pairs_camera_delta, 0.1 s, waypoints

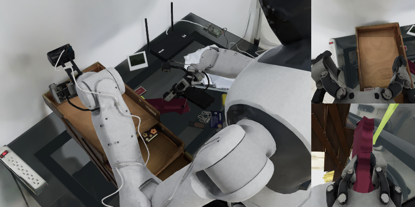R 46 -13 1416, -73 68 -2, 3 5 100, 26. L -258 -61 1053, -50 -11 86, 78 -48 40, 120. Camera 1137, 0 -63 -78

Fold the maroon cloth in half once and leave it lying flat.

R: position x=+1 y=+4 z=+3 rotation rx=-0.1 ry=+0.2 rz=-0.4 grip=-2
